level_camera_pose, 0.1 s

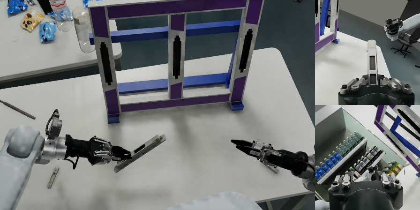R 213 913 459, -95 -27 18, -7 72 69, 52. L -87 1032 484, 94 33 1, 14 -38 -91, 20. Camera 1158, 0 84 54, 100 0 0
R553728365405473518493572569052 L478758371594533501514462409020

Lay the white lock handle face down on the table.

R556728365405474519494572569052 L472761375586551498512475404000
